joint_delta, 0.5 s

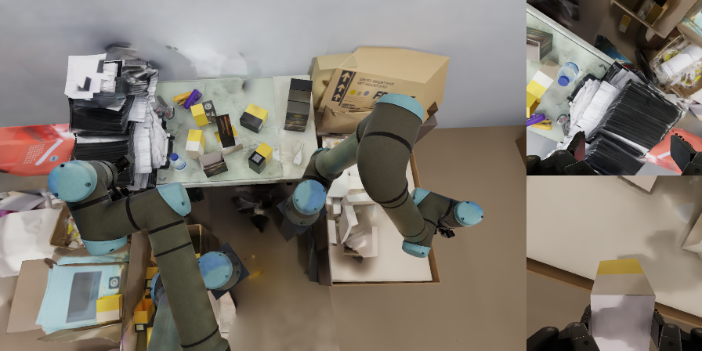R joints -64 -76 125 -149 -79 -45, -368 -600 62, -7 -25 -97, 96 -29 1, 58. L joints 73 -126 112 -104 -82 -15, 380 272 433, 48 0 -88, -1 100 0, 87. Camera -110 84 1186, 27 -20 -94, -60 -80 0

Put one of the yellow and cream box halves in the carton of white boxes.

R322643543304493526499 L500500500500500500501
